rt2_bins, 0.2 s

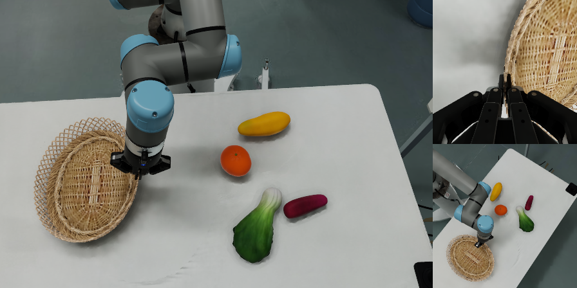R 544 137 68, 9 -22 -97, 41 -88 24, 6. Camera 809 438 887, -44 -18 -88, -39 92 1

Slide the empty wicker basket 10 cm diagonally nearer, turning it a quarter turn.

0 109 100 127 129 127 182 255
